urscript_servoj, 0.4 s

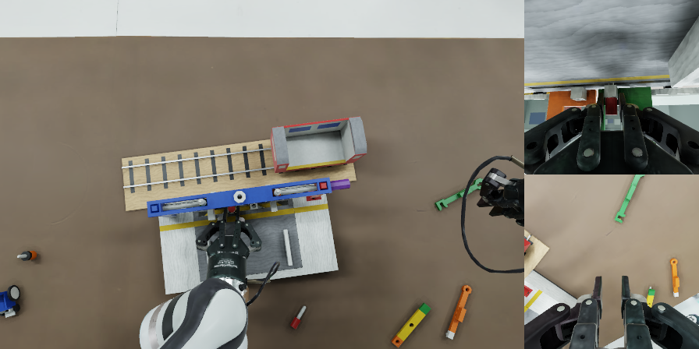R joints 89 -44 -66 -114 -38 92 73, 495 -384 260, -1 0 -100, -64 -77 1, 20. L joints -40 2 -6 -139 106 145 46, 490 71 86, 84 -1 -55, 2 100 1, 22. Camera 454 15 873, 15 -1 -99, 0 -100 1
servoj([1.5495, -0.7604, -1.1553, -1.9972, -0.6658, 1.6014, 1.2699]) # right
rq_move(196) # right
servoj([-0.6993, 0.0398, -0.1050, -2.4205, 1.8422, 2.5302, 0.7966]) # left
rq_move(190) # left

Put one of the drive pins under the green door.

rq_move(198) # right
servoj([-0.6986, 0.0148, -0.1041, -2.4236, 1.8428, 2.5289, 0.8052]) # left
rq_move(189) # left
